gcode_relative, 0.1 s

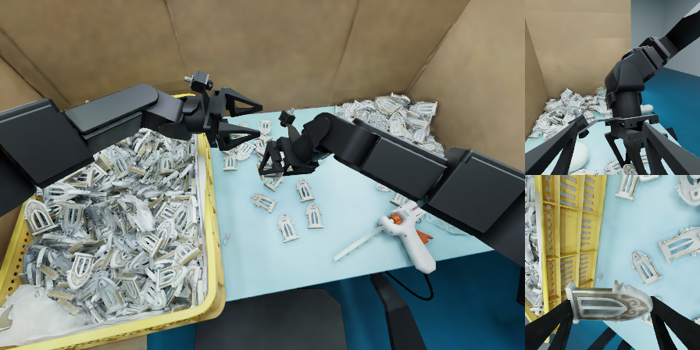R 507 0 158, -5 61 -79, 31 -74 -60, 72. L 549 41 287, -7 -100 3, -100 7 -3, 66. Base. Camera 218 25 635, 50 0 -86, 0 -100 -1

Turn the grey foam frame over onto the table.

T1 G91 G1 X1.7 Y-0.9 Z9.9 A3.9 B1.1 C-0.9 S61.3
T2 G91 G1 X-0.1 Y-3.0 Z-1.5 A0.2 B-0.1 C0.1 S66.1
